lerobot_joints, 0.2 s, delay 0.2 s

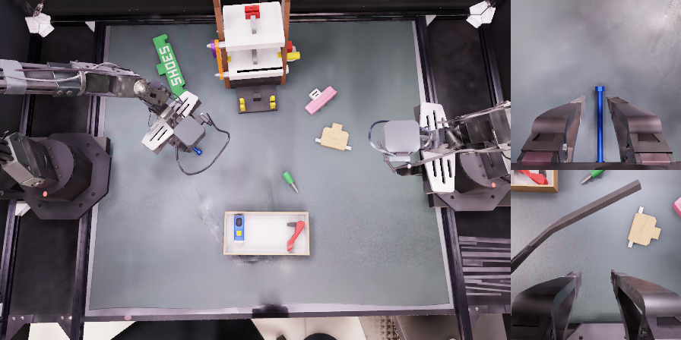R joints 9 -36 46 -4 62 10, -17 -237 185, 0 34 -94, 100 0 0, 29. L joints 27 -1 49 -35 35 92, 70 173 39, -25 -32 -91, -77 64 -1, 24. Camera -160 30 802, 21 0 -98, -2 -100 0
{"right_j1.pos": 8.9, "right_j2.pos": -36.0, "right_j3.pos": 45.6, "right_j4.pos": -4.4, "right_j5.pos": 61.6, "right_j6.pos": 10.3, "right_grip.pos": 54, "left_j1.pos": 27.3, "left_j2.pos": -0.6, "left_j3.pos": 49.2, "left_j4.pos": -35.2, "left_j5.pos": 34.5, "left_j6.pos": 92.3, "left_grip.pos": 45}

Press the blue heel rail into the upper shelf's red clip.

{"right_j1.pos": 8.9, "right_j2.pos": -36.0, "right_j3.pos": 45.6, "right_j4.pos": -4.4, "right_j5.pos": 61.6, "right_j6.pos": 10.3, "right_grip.pos": 54, "left_j1.pos": 27.4, "left_j2.pos": 2.2, "left_j3.pos": 51.0, "left_j4.pos": -38.9, "left_j5.pos": 31.3, "left_j6.pos": 96.7, "left_grip.pos": 46}
